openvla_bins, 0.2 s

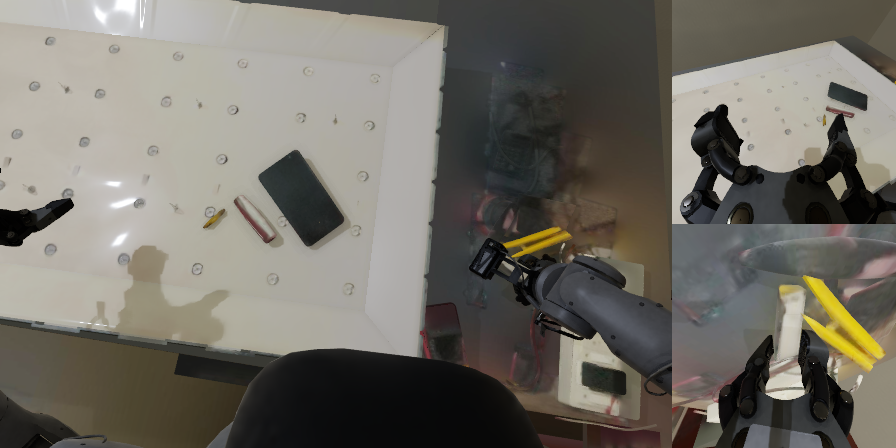R 372 103 866, 8 0 100, 51 -86 -4, 35. L -403 -65 585, 48 -72 49, 87 47 -15, 121. Camera 879, 0 -27 -96

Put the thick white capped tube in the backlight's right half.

128 128 128 128 129 129 0 128 128 128 128 128 128 255
